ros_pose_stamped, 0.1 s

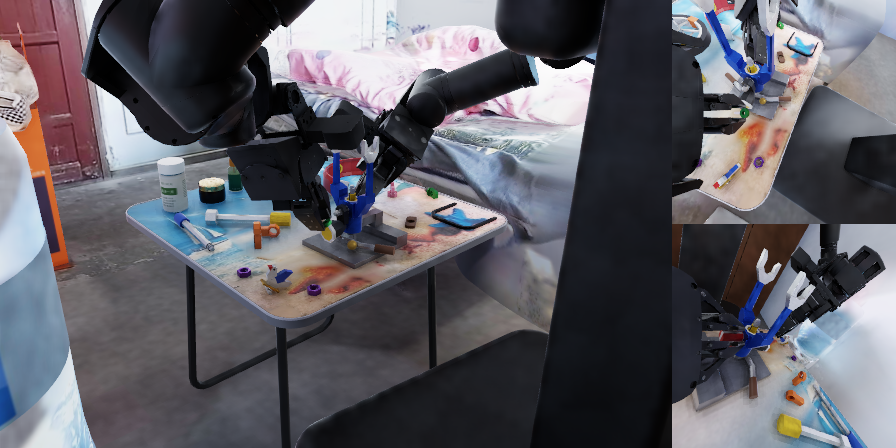R 351 -27 80, -40 84 -36, 70 3 -72, 16. L 328 95 84, -7 -39 -92, -38 86 -34, 16. Camera -349 657 461, 69 -61 -40, -66 -75 0
right_pose: {position: {x: 0.3510, y: -0.0273, z: 0.0798}, orientation: {x: -0.694, y: -0.445, z: -0.071, w: 0.562}}
right_gripper: {position: 0.0161}
left_pose: {position: {x: 0.3280, y: 0.0953, z: 0.0838}, orientation: {x: 0.185, y: -0.962, z: 0.189, w: 0.074}}
left_gripper: {position: 0.0158}

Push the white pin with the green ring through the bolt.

right_pose: {position: {x: 0.3512, y: -0.0275, z: 0.0801}, orientation: {x: -0.694, y: -0.444, z: -0.072, w: 0.562}}
right_gripper: {position: 0.0000}
left_pose: {position: {x: 0.3310, y: 0.0931, z: 0.0889}, orientation: {x: 0.240, y: -0.937, z: 0.223, w: 0.118}}
left_gripper: {position: 0.0000}
